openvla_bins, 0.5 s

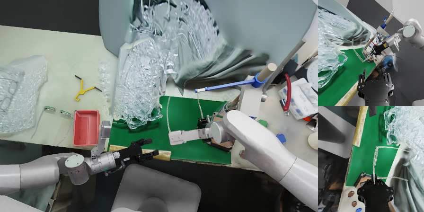R 152 90 895, -16 10 98, -19 -98 7, 4. L -27 146 841, 93 -25 27, 36 44 -82, 62. Camera 1003, 0 -29 -96

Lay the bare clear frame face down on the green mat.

76 103 117 174 94 83 0 106 87 133 51 131 145 224
